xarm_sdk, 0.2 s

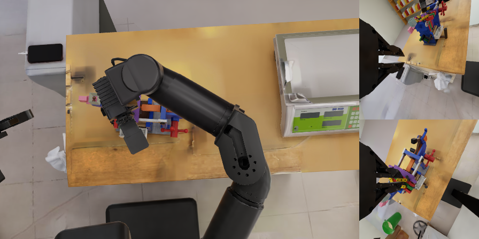R 438 -38 224, 17 7 -98, -39 92 0, 12. L 438 254 220, 49 -31 -82, -11 91 -41, 21. Camera 206 -187 1113, 21 -1 -98, -6 -100 0
right.set_servo_cartesian([438.3, -38.3, 223.8, 179.8, 10.4, -157.1])
right.set_gripper_position(99)
left.set_servo_cartesian([437.8, 253.9, 219.7, -153.6, 24.0, -161.5])
left.set_gripper_position(171)

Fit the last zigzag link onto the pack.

right.set_servo_cartesian([437.9, -38.8, 222.5, 179.8, 10.4, -157.2])
right.set_gripper_position(0)
left.set_servo_cartesian([437.8, 253.8, 219.7, -153.6, 24.1, -161.5])
left.set_gripper_position(172)
